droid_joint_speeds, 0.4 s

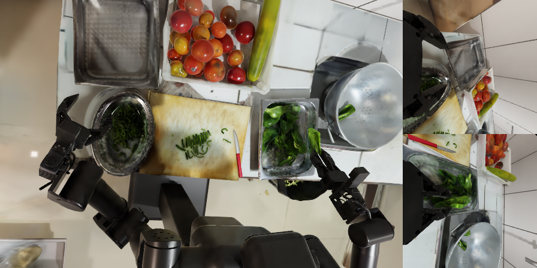R joints 66 -41 -66 -146 -78 55 -4, 286 -410 271, 63 9 -77, 10 -99 -3, 29. L joints 4 8 48 -129 -30 47 -91, 370 443 272, 75 -32 -59, -38 -92 2, 103. Camera 385 339 1195, -8 -26 -96, 14 -96 25

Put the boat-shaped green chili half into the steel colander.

[-0.18, -0.19, -0.05, 0.32, -0.48, 0.10, -0.45, 0.77, 0.00, 0.00, 0.00, 0.00, 0.00, 0.00, 0.00, 0.00]
